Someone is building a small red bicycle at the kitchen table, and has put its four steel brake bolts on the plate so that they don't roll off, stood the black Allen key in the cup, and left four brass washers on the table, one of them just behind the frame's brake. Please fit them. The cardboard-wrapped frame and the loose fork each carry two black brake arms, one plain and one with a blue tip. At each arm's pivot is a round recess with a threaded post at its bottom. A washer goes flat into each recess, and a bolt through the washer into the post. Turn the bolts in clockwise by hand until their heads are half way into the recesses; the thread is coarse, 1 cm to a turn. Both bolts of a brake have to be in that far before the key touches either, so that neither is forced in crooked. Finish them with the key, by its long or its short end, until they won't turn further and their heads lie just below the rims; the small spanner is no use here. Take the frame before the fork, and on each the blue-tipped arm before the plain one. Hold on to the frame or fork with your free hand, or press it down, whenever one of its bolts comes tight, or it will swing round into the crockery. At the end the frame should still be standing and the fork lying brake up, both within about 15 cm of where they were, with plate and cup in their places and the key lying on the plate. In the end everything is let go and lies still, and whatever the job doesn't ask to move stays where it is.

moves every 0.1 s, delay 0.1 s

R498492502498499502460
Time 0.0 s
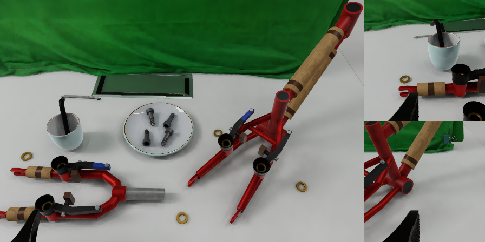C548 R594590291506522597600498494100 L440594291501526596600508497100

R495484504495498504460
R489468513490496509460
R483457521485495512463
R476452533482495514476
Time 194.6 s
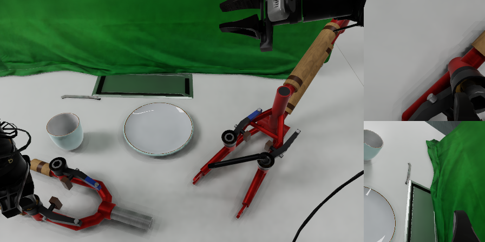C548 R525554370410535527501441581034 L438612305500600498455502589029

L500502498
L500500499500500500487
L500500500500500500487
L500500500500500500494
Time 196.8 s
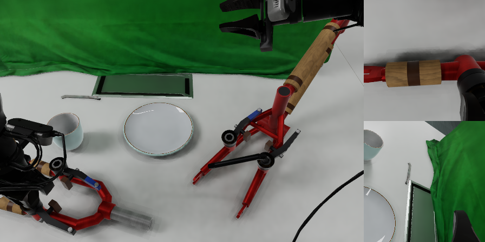C548 R525554370410535527501441581034 L438613304499599489593497463020

L501512498498572492500
L502513497498572491500
L502513497498572491500
L502513497498572491500
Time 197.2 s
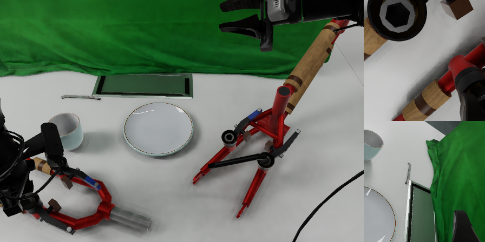C548 R525554370410535527501441581034 L437613304498599490540491409020

L502513496497572492500
L502507497500550495500
L503499498503527497500
L503500498502510498514
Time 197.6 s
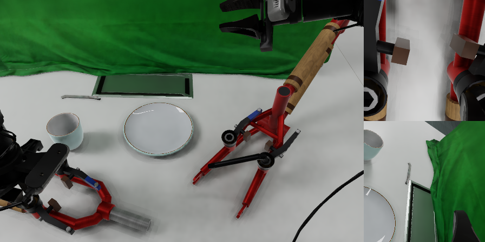C548 R525554370410535527501441581034 L437613304498600491474491404020

L503500498502504498513
L503500499502502499507
L503500499
L503500500
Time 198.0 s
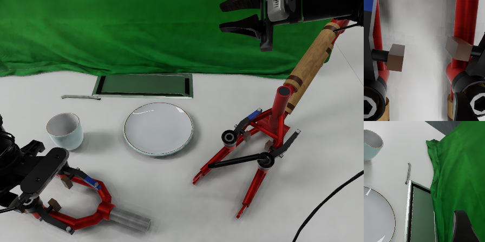C548 R525554370410535527501441581034 L437613304498600492469492405032

L502500500
hold
hold
hold
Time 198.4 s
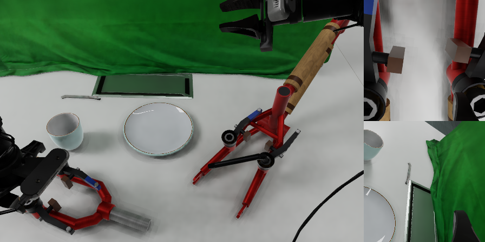C548 R525554370410535527501441581034 L438613304499600493468493405032

hold
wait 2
L499501501500477501500
L499501501500453502500
L499501501499435502500
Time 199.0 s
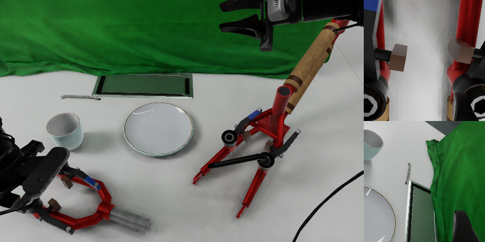C548 R525554370410535527501441581034 L438613304499600493479493402032

L499501500499428503500
L499501500499427503500
L499501500499426504500
L499501500499427504500
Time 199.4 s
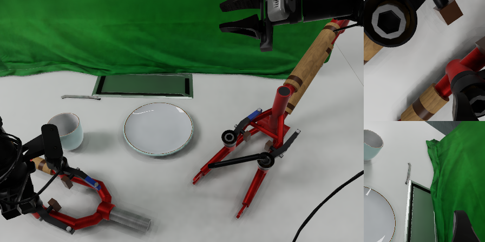C548 R525554370410535527501441581034 L438613304500600492554493416032

L498501500499426504500
L498501501499427505500
L498501501499427505500
L497504501499427506495
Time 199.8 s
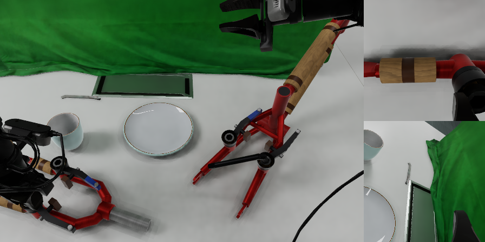C548 R525554370410535527501441581034 L438613304501600492599497483032

L498507500498428506495
L498506501498451504500
L498505501498475503500
L497505500498492502487
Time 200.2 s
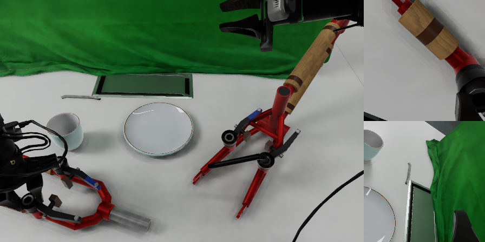C548 R525554370410535527501441581034 L439614304502600492586502550028

L497505500498497502487
L497506499497498501492
L497506499498499501495
L498505499498499501495
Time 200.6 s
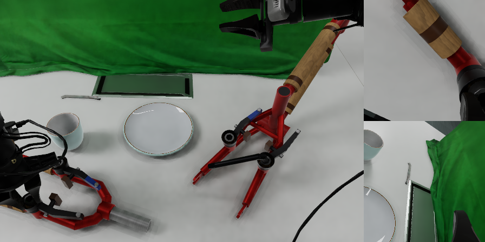C548 R525554370410535527501441581034 L439613304501600492585503553020

L498505499498499501495
L498506499498520499507
L498507499497541498500
L498507499498558497500
L498507499498563496500
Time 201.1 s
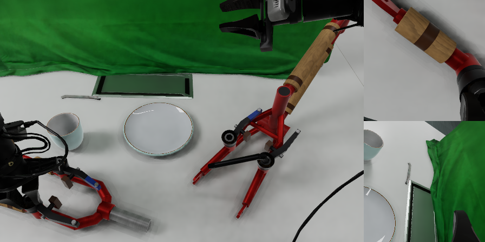C548 R525554370410535527501441581034 L438613304500600492595502530020

L498506500498565495500
L500506499498566495500
L501507499498566495500
L502507500499566495500
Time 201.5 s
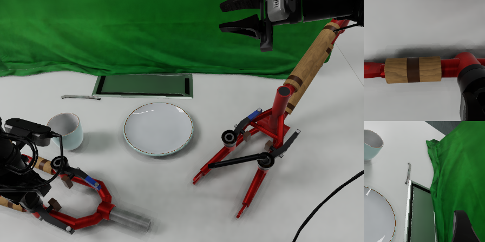C548 R525554370410535527501441581034 L437613304499600491592497461020

L502507500498567494500
L503507499498567494500
L504507499498567494500
L504507498498566494500
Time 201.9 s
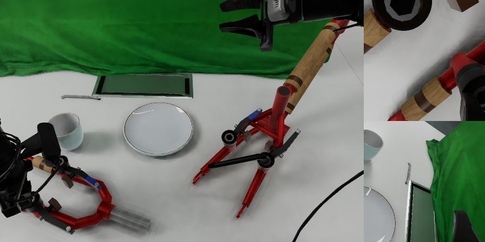C548 R525554370410535527501441581034 L437613304498600492541494409019

L504506497498565494500
L504506496497564494500
L504504496498543496514
L500500500500500500500
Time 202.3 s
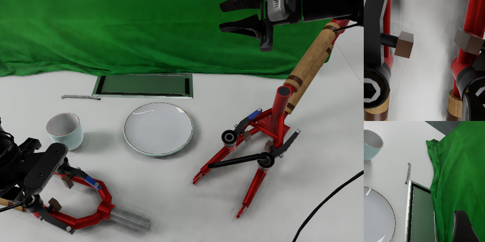C548 R525554370410535527501441581034 L437614305498600494471494404020

L500500500500500500493
L500500500500504500487
L500500499500507500493
hold
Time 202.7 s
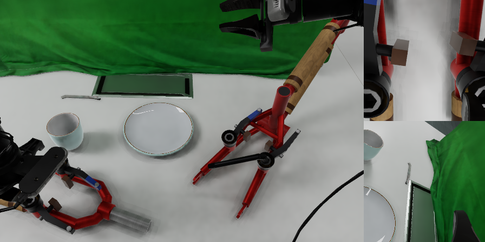C548 R525554370410535527501441581034 L437614305498600495467494406018

hold
hold
L500498499500501500517
L500495499500501500517
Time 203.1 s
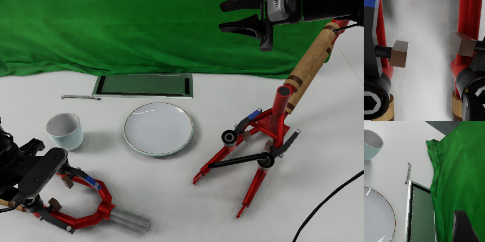C548 R525554370410535527501441581034 L437614305498600495466494406021

L501490501501500500509
L503484503
L516480516505498499500
L528479528508496499500
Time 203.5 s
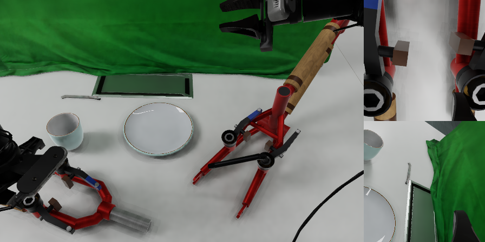C548 R525554370410535527501441581034 L438612306498600496465495406034

L549481539511493497500
L564484545512491495500
L574487544512490492500
L579487541512489490500
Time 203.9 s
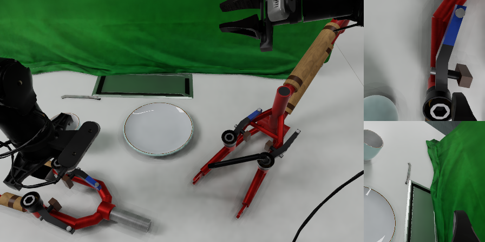C548 R525554370410535527501441581034 L453606318500600507469506405034

L581487532510490488500
L583486526509490487500
L585486518508491486500
L587485512507491485500
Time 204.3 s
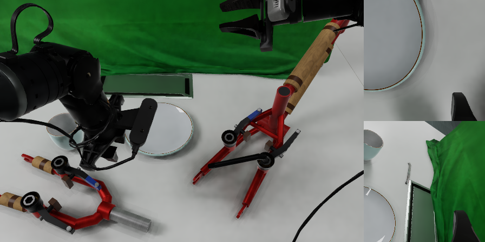C548 R525554370410535527501441581034 L480604328510598518479520404034

L589485503505492484500
L591484497504492483500
L589484490502492483500
L587484485501492482500
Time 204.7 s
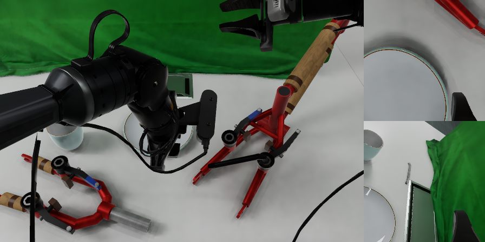C548 R525554370410535527501441581034 L509601328523594524489527404034

L581484479499493483500
L576484476498494483500
L559486480498495486500
L544487485499496489500
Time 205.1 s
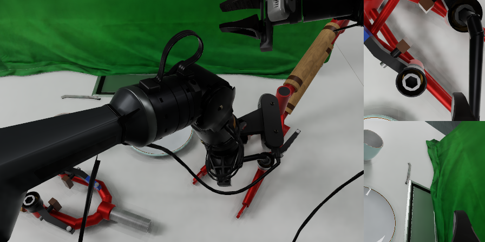C548 R525554370410535527501441581034 L535598320536590525499527404034

L525490493500497492500
L513491499500498495500
L507492503501498496500
L505493504501498497500
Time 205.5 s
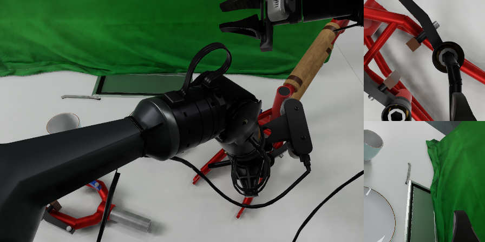C548 R525554370410535527501441581034 L542597317540588525502526404034

L505493503500498497500
L505493503500499497500
L504494503
L502496502
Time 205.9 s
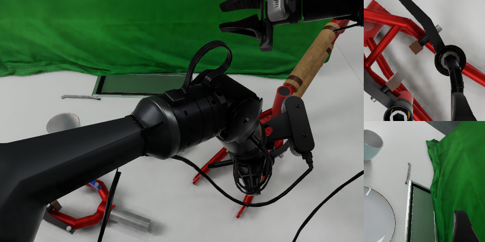C548 R525554370410535527501441581034 L543596317541588525503526404034

L501498502
hold
hold
hold
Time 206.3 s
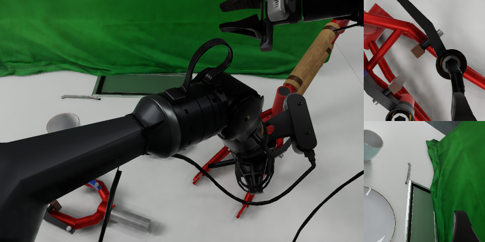C548 R525554370410535527501441581034 L544596317542587525504526404034

hold
L502502504501497499500
L504504507501495498500
L507510513500492498500
L509514516500491498500
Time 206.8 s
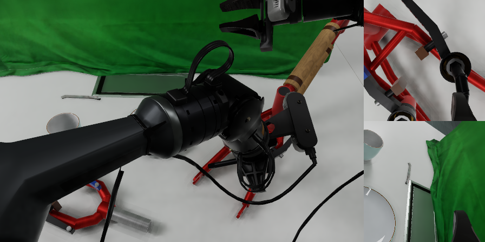C548 R525554370410535527501441581034 L545596319543586527507526404034

L510518515500493498500
L509518512501496499500
L507514509
L505510507
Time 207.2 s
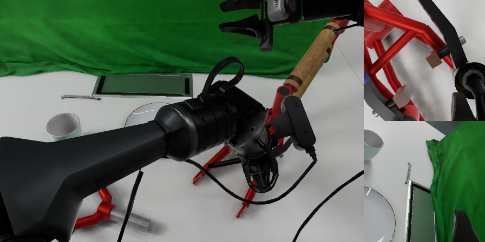C548 R525554370410535527501441581034 L548603323542586529514526404034

L503504504
L501501502
hold
hold
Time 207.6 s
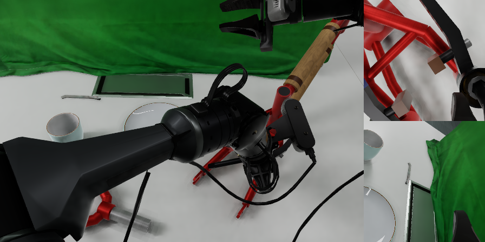C548 R525554370410535527501441581034 L549605324542586530515526404034

L500499501500500500466
L500499501500500500466
L499499501500500500482
L499500501500500500491
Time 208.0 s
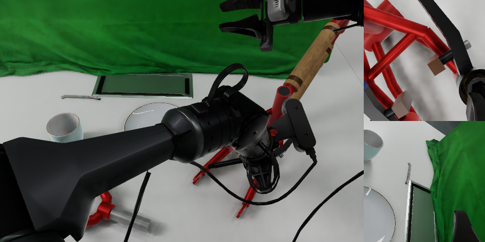C548 R525554370410535527501441581034 L549604324543586530514526404010

L500500500500500500491
L500500500500500500491
L501499500500500503491
L501498500499499506491
L501496500497497512491
L501494500497496516491
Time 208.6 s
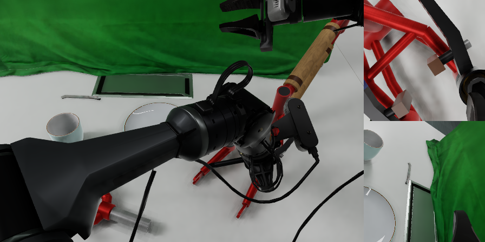C548 R525554370410535527501441581034 L549604324538588529514525404010

L499488498498497514491
L497483496499497510491
L495479495500498504491
L495478495501499500491
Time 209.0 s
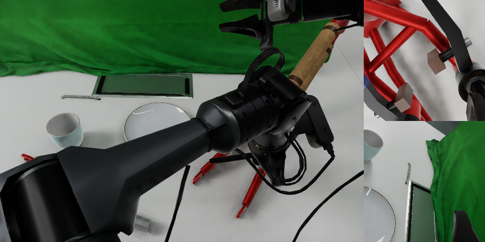C548 R525554370410535527501441581034 L549601324525593527513524404010

L484485496498494500491
L475489499496488500491
L450495503490472499491
L429500509486459498491
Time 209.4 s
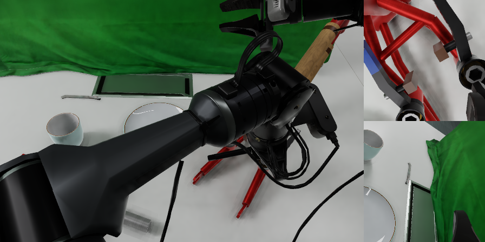C548 R525554370410535527501441581034 L546596323524593528522523405010

L415503510484448497491
L412503508484443496491
R493507498495501499515 L415504502485441494491
R486514495491502498515 L418505498485441494491
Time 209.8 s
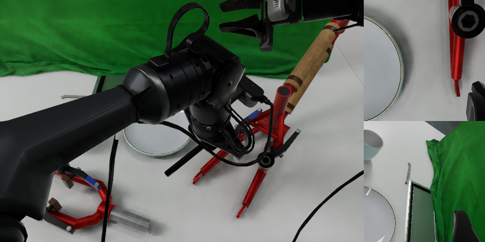C548 R525555370410535527501441581038 L519597327513596524571508430010

R471531488482505496507 L423505495487440493491
R457544480476507493500 L428505493488440493491
R450553470472510491500 L433506492489440493491
R450557464472511489500 L437507491490440493491
